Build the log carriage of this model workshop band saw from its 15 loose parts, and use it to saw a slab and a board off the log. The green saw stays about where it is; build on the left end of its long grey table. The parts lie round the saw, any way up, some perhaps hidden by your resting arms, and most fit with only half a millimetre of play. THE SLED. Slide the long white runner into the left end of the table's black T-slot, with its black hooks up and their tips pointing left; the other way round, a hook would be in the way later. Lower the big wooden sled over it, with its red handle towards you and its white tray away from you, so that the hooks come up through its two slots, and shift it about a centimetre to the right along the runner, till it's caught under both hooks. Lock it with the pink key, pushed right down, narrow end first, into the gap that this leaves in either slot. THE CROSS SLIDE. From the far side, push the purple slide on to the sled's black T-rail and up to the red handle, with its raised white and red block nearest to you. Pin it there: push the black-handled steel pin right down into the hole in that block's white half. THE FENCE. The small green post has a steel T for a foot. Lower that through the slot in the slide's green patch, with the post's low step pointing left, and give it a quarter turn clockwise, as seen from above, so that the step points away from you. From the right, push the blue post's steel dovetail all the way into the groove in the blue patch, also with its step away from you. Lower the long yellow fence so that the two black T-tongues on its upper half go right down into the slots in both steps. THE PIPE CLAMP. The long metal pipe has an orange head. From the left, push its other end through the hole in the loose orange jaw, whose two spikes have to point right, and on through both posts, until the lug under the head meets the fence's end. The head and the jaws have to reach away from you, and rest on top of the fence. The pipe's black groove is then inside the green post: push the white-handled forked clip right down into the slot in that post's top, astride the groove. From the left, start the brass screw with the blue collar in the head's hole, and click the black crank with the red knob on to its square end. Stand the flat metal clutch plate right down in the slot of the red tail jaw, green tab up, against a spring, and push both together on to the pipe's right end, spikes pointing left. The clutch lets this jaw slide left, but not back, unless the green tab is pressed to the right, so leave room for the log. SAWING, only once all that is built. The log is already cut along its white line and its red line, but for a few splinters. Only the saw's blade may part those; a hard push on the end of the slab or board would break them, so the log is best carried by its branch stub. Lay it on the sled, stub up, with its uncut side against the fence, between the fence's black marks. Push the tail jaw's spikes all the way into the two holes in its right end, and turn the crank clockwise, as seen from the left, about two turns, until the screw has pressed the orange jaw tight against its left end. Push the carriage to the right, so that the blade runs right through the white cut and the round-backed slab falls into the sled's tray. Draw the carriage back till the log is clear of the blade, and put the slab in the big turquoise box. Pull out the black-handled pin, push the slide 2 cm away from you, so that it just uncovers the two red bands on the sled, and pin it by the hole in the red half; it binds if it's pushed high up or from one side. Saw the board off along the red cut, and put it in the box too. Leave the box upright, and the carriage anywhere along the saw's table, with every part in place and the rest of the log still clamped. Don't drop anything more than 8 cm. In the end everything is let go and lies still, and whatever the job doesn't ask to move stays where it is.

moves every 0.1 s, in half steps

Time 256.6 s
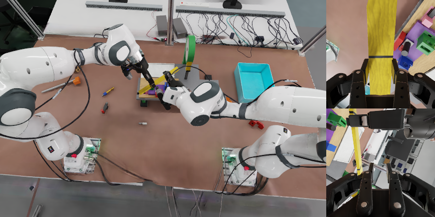C567 R507679375465537586461411523026e631612280 L490704375540589478462539584037e382612308

R492518468494492500500
R494518468494492500500
R495518470494492500500
R495518470494492500500
R495518470494492500500
R495518470494492500500
R495518470494492500500
R497516474494492500500
R501508482496496502500
